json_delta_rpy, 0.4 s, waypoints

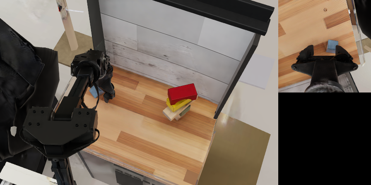R 325 102 47, -1 3 -100, 39 92 2, 55. Camera -7 -129 862, 40 15 -90, 35 -94 0

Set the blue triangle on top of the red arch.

{"arm": {"position": {"x": 7.1, "y": 11.3, "z": 0.0}, "rotation": {"roll": -2.0, "pitch": -2.3, "yaw": -4.2}, "grip": 1.00}}
